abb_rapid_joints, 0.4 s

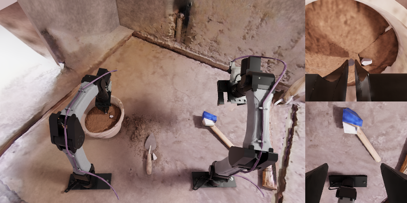R joints -10 86 110 -88 -4 -9, 272 -352 303, 44 0 -90, 0 -100 0, 87. L joints -12 104 94 -70 -4 -12, 336 246 144, 17 4 -98, 1 -100 -4, 10. Camera -161 -7 965, 56 0 -83, -1 -100 -1
T_ROB_R: MoveAbsJ [-10.3,86.0,109.5,-87.9,-4.5,-9.1], vmax, fine, tool0;
T_ROB_R: g_MoveTo 87.0;
T_ROB_L: MoveAbsJ [-11.8,104.4,93.9,-70.3,-4.5,-12.0], vmax, fine, tool0;
T_ROB_L: g_MoveTo 9.6;

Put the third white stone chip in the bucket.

T_ROB_L: MoveAbsJ [-9.9,101.0,90.5,-65.8,-2.7,-9.0], vmax, fine, tool0;
T_ROB_L: g_MoveTo 0.0;
